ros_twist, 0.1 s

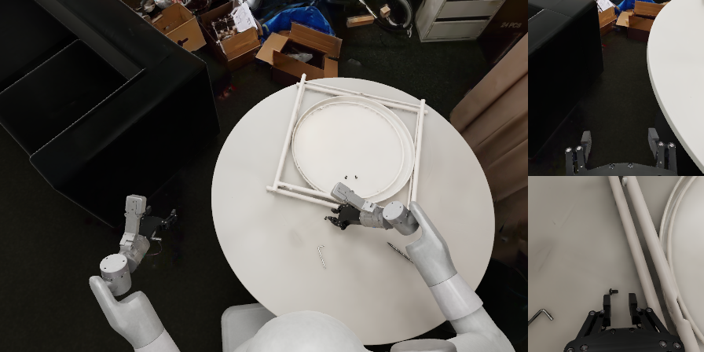R 415 -214 48, 34 48 -81, 82 -58 0, 22. L 457 326 136, 77 -23 -59, -26 -97 4, 71. Camera 128 49 1113, 39 -4 -92, -11 -99 0

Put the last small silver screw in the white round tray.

right_twist: {linear: {x: -0.009, y: 0.010, z: -0.013}, angular: {x: 0.00, y: 0.00, z: 0.00}}
right_gripper: {position: 0.022}
left_twist: {linear: {x: 0.000, y: 0.000, z: 0.000}, angular: {x: 0.00, y: 0.00, z: 0.00}}
left_gripper: {position: 0.071}
